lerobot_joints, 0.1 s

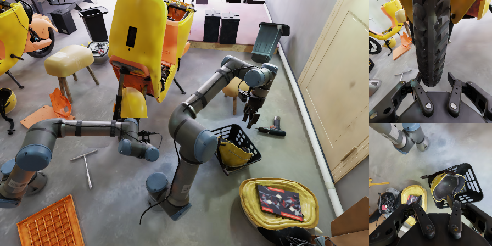R joints -130 -109 -55 -128 86 -137, 297 -844 388, -33 18 -93, 94 16 -30, 70. L joints -162 -132 -62 -110 139 -108, 263 -198 180, 61 58 -54, 46 -81 -36, 75. Camera -477 -601 1210, 67 8 -74, 12 -99 0
{"right_j1.pos": -129.5, "right_j2.pos": -109.2, "right_j3.pos": -55.2, "right_j4.pos": -127.8, "right_j5.pos": 86.1, "right_j6.pos": -137.2, "right_grip.pos": 80, "left_j1.pos": -162.1, "left_j2.pos": -132.4, "left_j3.pos": -61.8, "left_j4.pos": -110.5, "left_j5.pos": 139.3, "left_j6.pos": -108.1, "left_grip.pos": 85}

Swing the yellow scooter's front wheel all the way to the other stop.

{"right_j1.pos": -129.5, "right_j2.pos": -109.2, "right_j3.pos": -55.2, "right_j4.pos": -127.8, "right_j5.pos": 86.1, "right_j6.pos": -137.2, "right_grip.pos": 80, "left_j1.pos": -162.0, "left_j2.pos": -132.1, "left_j3.pos": -62.5, "left_j4.pos": -110.1, "left_j5.pos": 139.3, "left_j6.pos": -108.1, "left_grip.pos": 84}
